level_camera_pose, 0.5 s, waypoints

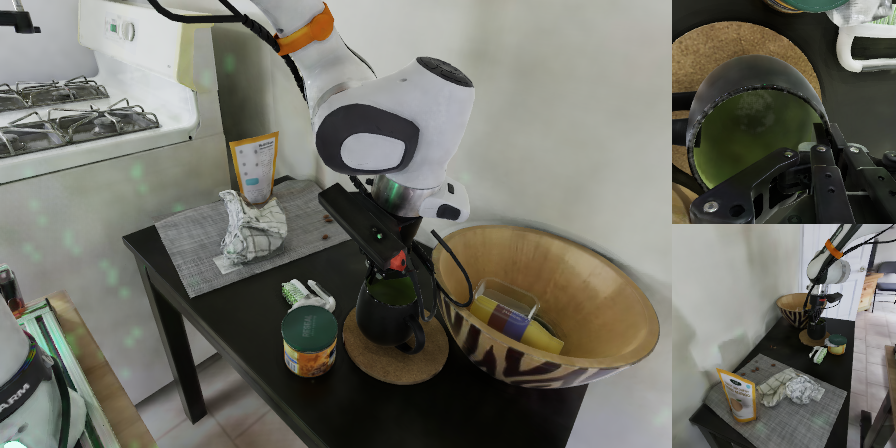R 83 407 473, -12 98 15, -57 -19 80, 6. Camera 513, 3 54 84, 100 -5 0
R521602368488598515443481580006

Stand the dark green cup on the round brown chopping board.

R523602368489598515442481579000
